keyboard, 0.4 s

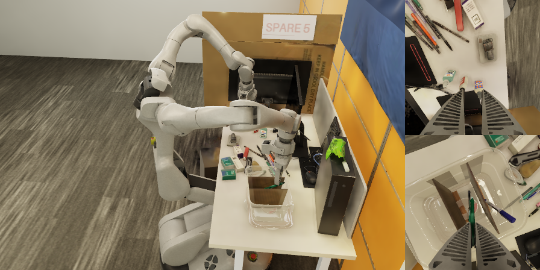R 346 1103 1233, -1 100 2, 46 -1 89, 6. L 261 1050 1787, 12 94 32, -94 0 34, 37. Base. Camera 1245, 0 56 83, 100 0 0

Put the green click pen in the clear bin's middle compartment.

R> a2 f22 w6 q2 j2 x6
